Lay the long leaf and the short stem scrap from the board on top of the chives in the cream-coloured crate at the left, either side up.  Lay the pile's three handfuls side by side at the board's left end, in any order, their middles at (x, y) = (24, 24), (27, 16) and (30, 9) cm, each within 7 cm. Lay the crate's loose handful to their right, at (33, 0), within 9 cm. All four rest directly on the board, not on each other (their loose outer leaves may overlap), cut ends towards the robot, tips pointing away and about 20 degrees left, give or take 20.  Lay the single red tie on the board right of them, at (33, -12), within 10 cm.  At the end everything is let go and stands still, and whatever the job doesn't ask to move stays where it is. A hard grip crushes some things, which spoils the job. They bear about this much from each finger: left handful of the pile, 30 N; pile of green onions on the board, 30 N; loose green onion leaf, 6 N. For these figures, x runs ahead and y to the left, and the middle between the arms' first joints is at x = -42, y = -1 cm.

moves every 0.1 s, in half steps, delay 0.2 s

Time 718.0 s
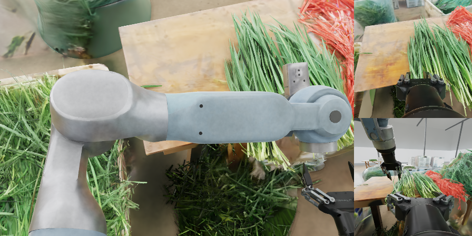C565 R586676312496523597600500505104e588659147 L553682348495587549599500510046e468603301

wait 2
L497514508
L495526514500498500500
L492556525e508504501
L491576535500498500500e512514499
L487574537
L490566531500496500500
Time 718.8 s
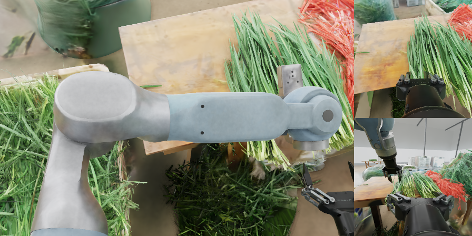C565 R586676312496523597600500505104e588659147 L552689351495587549599500511046e469604301

L497548518
L497534512
L502516506
L500508500
hold
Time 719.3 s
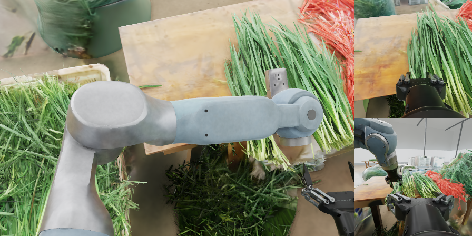C565 R586676312496523597600500505104e588659147 L550701357494587550599500513046e471609300

hold
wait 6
L502500500500500500460
L500500502500500500460
L500500502500500500464
L498500502500500500478
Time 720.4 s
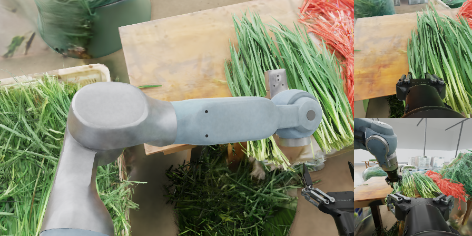C565 R586676312496523597600500505104e588659147 L550701357494587550599500513030e471609300

L498500502500500500479
L498500502500500500479
L496486502500500500479
L494472502
L481440507
L475410514
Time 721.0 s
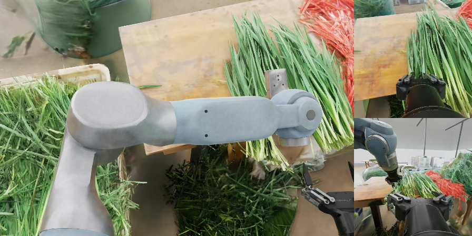C565 R586676312496523597600500505104e588659147 L550701357494587549599500513022e470608300

L436426529504496498490
L403456537504496498490
L379486537502494500490
L381490537
L385492536500496500490
